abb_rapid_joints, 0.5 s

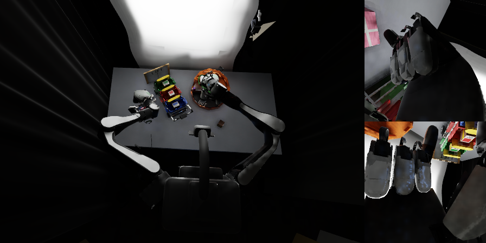R joints 10 -77 60 -36 -69 -5, 441 -50 251, -23 41 -88, -96 4 27, 53, tips 29 115 76, 32 37 83, 25 75 10, 40 75 -2, 55 74 -17. L joints 36 -62 61 76 67 -27, 436 332 57, 8 -16 -98, 88 48 0, 58, tips 32 -117 72, 34 -33 75, 16 -73 11, 30 -72 -4, 44 -72 -18. Camera -34 59 1192, 31 0 -95, 5 -100 2
T_ROB_R: MoveAbsJ [9.5,-76.7,60.3,-36.4,-69.1,-4.6], vmax, fine, tool0;
T_ROB_R: g_MoveTo 53.0;
T_ROB_R: Set_thumb [29.1,115.1,76.3];
T_ROB_R: Set_index [32.3,36.6,82.7];
T_ROB_R: Set_middle [24.8,74.9,9.9];
T_ROB_R: Set_ring [40.1,74.7,-1.7];
T_ROB_R: Set_little [55.0,74.2,-17.5];
T_ROB_L: MoveAbsJ [36.4,-62.3,60.8,76.3,66.9,-27.1], vmax, fine, tool0;
T_ROB_L: g_MoveTo 58.2;
T_ROB_L: Set_thumb [31.8,-116.8,72.2];
T_ROB_L: Set_index [33.9,-32.7,75.4];
T_ROB_L: Set_middle [16.3,-72.8,11.0];
T_ROB_L: Set_ring [30.5,-72.4,-3.5];
T_ROB_L: Set_little [44.0,-71.9,-17.7];

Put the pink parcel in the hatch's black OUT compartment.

T_ROB_R: g_MoveTo 59.9;
T_ROB_R: Set_thumb [29.2,114.4,76.2];
T_ROB_R: Set_index [32.4,37.5,82.5];
T_ROB_L: MoveAbsJ [36.8,-63.8,64.9,75.5,65.8,-27.3], vmax, fine, tool0;
T_ROB_L: g_MoveTo 63.4;
T_ROB_L: Set_thumb [32.0,-116.1,72.2];
T_ROB_L: Set_index [33.9,-33.3,75.3];
